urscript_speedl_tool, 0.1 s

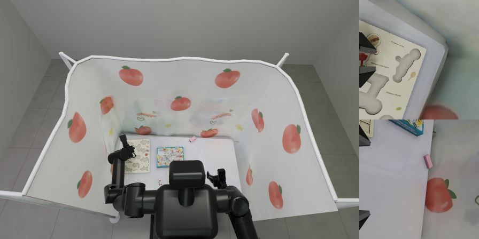R 266 1353 365, -13 59 80, 99 1 15, 86. L -393 1453 571, -19 88 44, 92 0 39, 19. Camera 1499, 1 86 51, 100 -1 0

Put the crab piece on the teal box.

speedl(in_tool([0.000, 0.000, 0.000, 0.00, 0.00, 0.00]), a=5) # right
rq_move(50) # right
speedl(in_tool([0.006, -0.027, 0.014, 0.04, -0.01, -0.03]), a=5) # left
rq_move(207) # left
